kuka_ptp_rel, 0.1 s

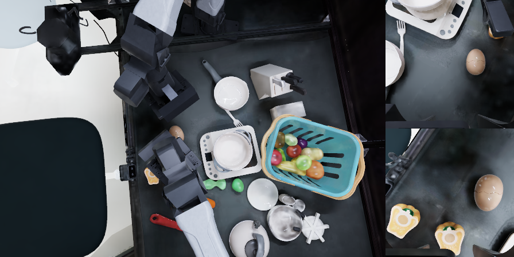R joints 9 130 108 -48 -6 -13, -165 -9 42, -21 28 -94, 84 55 -3, 68. L joints -22 93 69 -58 -23 -67, -169 207 95, 22 -35 -91, -87 -49 -2, 66. Camera -119 31 704, 1 11 -99, 99 -14 0

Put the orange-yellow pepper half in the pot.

R: PTP_REL {A1 -0.10, A2 0.22, A3 -0.47, A4 0.80, A5 -0.04, A6 -0.05}
R: GRIP(67.3)
L: GRIP(65.6)
